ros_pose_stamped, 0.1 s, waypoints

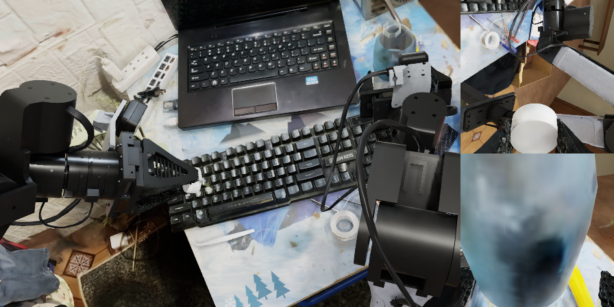R 473 -278 670, 96 7 -26, 8 -100 2, 93. L 203 1 878, 16 -80 -58, 20 -55 81, 31. Camera -3 -202 1434, 39 24 -89, 9 -97 -22
right_pose: {position: {x: 0.4731, y: -0.2783, z: 0.6697}, orientation: {x: -0.793, y: -0.036, z: -0.607, w: 0.018}}
right_gripper: {position: 0.0931}
left_pose: {position: {x: 0.2027, y: 0.0014, z: 0.8784}, orientation: {x: 0.881, y: 0.126, z: 0.026, w: 0.455}}
left_gripper: {position: 0.0307}

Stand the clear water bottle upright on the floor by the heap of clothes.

right_pose: {position: {x: 0.4809, y: -0.2724, z: 0.6702}, orientation: {x: -0.781, y: -0.031, z: -0.623, w: 0.024}}
right_gripper: {position: 0.0940}
left_pose: {position: {x: 0.2027, y: 0.0014, z: 0.8784}, orientation: {x: 0.880, y: 0.121, z: 0.030, w: 0.458}}
left_gripper: {position: 0.0159}
